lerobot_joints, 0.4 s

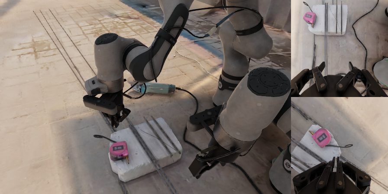R joints 11 21 4 -117 -3 138 -38, 578 -77 134, 1 0 -100, 81 -58 1, 12. L joints 4 -30 2 -167 -16 138 92, 332 228 191, 5 -20 -98, -97 -26 0, 89. Camera 586 575 742, -16 -79 -60, -98 20 0
{"right_j1.pos": 10.8, "right_j2.pos": 21.2, "right_j3.pos": 4.3, "right_j4.pos": -116.9, "right_j5.pos": -2.5, "right_j6.pos": 138.4, "right_j7.pos": -38.1, "right_grip.pos": 13, "left_j1.pos": 3.7, "left_j2.pos": -30.2, "left_j3.pos": 1.6, "left_j4.pos": -167.4, "left_j5.pos": -16.4, "left_j6.pos": 138.2, "left_j7.pos": 91.8, "left_grip.pos": 100}

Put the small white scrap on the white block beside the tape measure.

{"right_j1.pos": 15.2, "right_j2.pos": 20.6, "right_j3.pos": 4.5, "right_j4.pos": -121.2, "right_j5.pos": -2.8, "right_j6.pos": 141.4, "right_j7.pos": -27.1, "right_grip.pos": 0, "left_j1.pos": 3.7, "left_j2.pos": -30.2, "left_j3.pos": 1.6, "left_j4.pos": -167.4, "left_j5.pos": -16.4, "left_j6.pos": 138.2, "left_j7.pos": 91.8, "left_grip.pos": 100}
